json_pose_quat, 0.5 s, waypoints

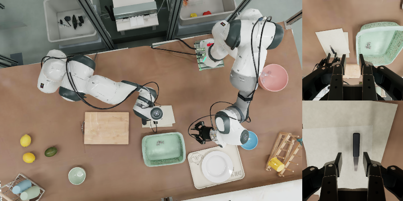R 348 12 43, 1 -3 -100, -100 2 -1, 39. L 500 234 228, -6 -47 -88, 99 -14 1, 29. Camera 344 -4 1380, -7 1 -100, 18 98 0
{"right": {"position": [0.348, 0.012, 0.043], "rotation": [0.006, 0.698, -0.716, 0.014], "gripper": 0.039}, "left": {"position": [0.500, 0.234, 0.228], "rotation": [0.161, 0.733, 0.636, -0.181], "gripper": 0.029}}

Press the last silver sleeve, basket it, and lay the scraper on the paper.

{"right": {"position": [0.341, -0.052, 0.108], "rotation": [0.007, 0.669, -0.743, 0.008]}, "left": {"position": [0.502, 0.234, 0.227], "rotation": [0.160, 0.733, 0.636, -0.179]}}
